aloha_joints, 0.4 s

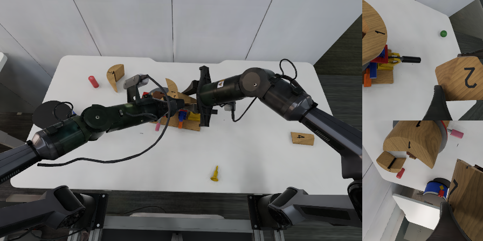R joints 34 85 -69 30 45 102, 283 -22 300, 25 65 -72, -95 1 -32, 37. L joints -41 73 -45 -64 14 17, 262 17 310, 50 -72 -49, -25 -66 71, 55. Camera -12 3 765, 44 -2 -90, 0 -100 2
[-0.716, 1.271, -0.792, -1.120, 0.238, 0.300, 0.55, 0.597, 1.479, -1.198, 0.526, 0.781, 1.773, 0.38]

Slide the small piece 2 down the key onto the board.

[-0.704, 1.269, -0.796, -1.132, 0.251, 0.311, 0.14, 0.595, 1.479, -1.198, 0.529, 0.781, 1.776, 0.00]
